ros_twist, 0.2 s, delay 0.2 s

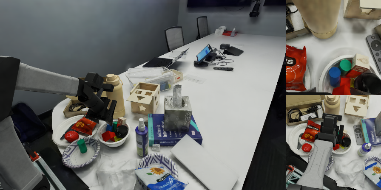R 335 124 96, 49 15 -86, 37 -93 5, 69. Camera 60 -347 558, 65 55 -52, 63 -78 -3

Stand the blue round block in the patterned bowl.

twist: {linear: {x: -0.001, y: -0.002, z: 0.000}, angular: {x: 0.00, y: 0.00, z: 0.00}}
gripper: {position: 0.069}
